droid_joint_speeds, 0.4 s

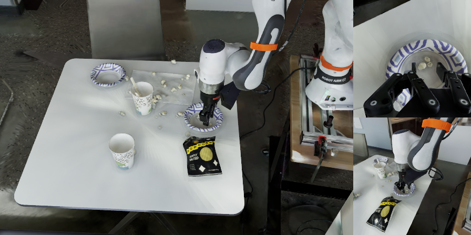R joints 25 21 3 -138 -1 158 43, 437 232 28, 0 0 -100, 24 97 0, 44. Camera 351 1224 1105, 14 -66 -73, -98 -20 0

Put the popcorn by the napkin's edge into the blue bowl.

[-0.17, -0.04, 0.04, 0.22, -0.13, -0.10, -0.63, 0.50]
